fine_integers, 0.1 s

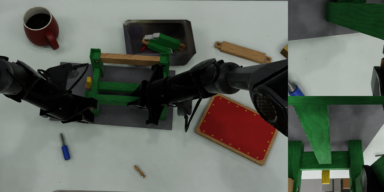R 343 54 88, 6 69 -72, -100 8 -1, 14. L 297 161 98, 3 -50 -87, -3 -87 50, 6. Camera -23 23 955, 40 1 -92, 2 -100 0
34279,5421,8760,-16997,18273,6678,1434,29745,16079,9762,26210,-310,454,555

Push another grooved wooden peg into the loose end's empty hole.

33790,5402,8467,-17058,18378,6738,0,29646,16168,9663,26232,-281,376,0
